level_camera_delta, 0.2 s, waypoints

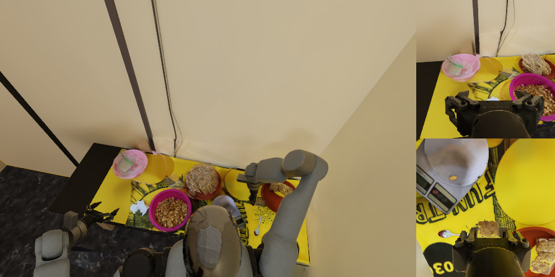R 306 1216 503, 18 98 -10, 39 2 92, 47. L -459 1015 396, 27 60 75, 95 -3 -32, 102. Camera 1304, 2 77 63, 100 -2 0

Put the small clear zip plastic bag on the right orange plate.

R615506520500511498455
